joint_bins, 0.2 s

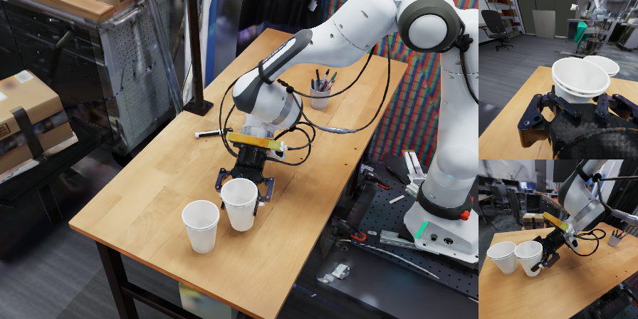R joints 6 16 15 -131 73 115 36, 395 377 81, -30 85 -43, 94 35 3, 75. Camera -50 1011 989, 42 -60 -69, -82 -57 0

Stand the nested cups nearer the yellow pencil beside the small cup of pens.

128 129 128 128 128 127 128 230
